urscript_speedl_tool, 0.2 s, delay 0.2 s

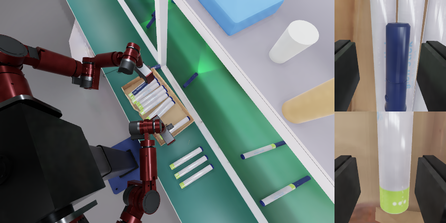R 5 889 150, 11 99 8, 58 0 -81, 38. L -120 849 464, 5 100 5, 69 0 -72, 39. Camera 940, 2 96 29, 100 -2 0

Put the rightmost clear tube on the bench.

speedl(in_tool([-0.015, 0.007, 0.019, 0.00, -0.13, 0.00]), a=5) # right
rq_move(130) # right
speedl(in_tool([0.000, 0.000, 0.000, 0.00, 0.00, 0.00]), a=5) # left
rq_move(132) # left
